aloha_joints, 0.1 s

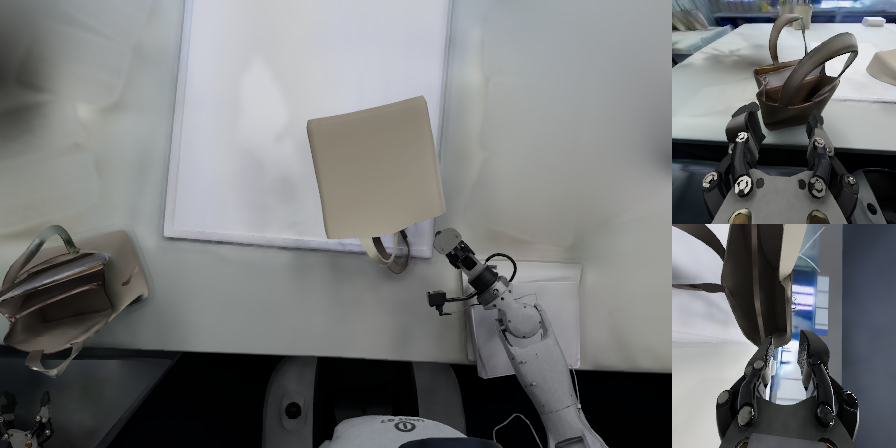R joints -89 -57 72 -96 -159 11 -22, 454 -128 150, 73 69 -3, -5 10 99, 33. L joints 159 -51 -146 -75 44 -53 37, 152 692 273, 99 -1 -16, -1 -100 0, 60. Camera 394 149 1598, 6 -4 -100, -1 -100 4
[2.767, -0.885, -2.547, -1.316, 0.764, -0.925, 0.653, 0.50, -1.545, -0.991, 1.248, -1.681, -2.771, 0.196, -0.380, 0.27]

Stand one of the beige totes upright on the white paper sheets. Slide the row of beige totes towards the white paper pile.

[2.771, -0.860, -2.523, -1.291, 0.767, -0.914, 0.687, 0.49, -1.517, -0.953, 1.194, -1.667, -2.756, 0.228, -0.344, 0.27]
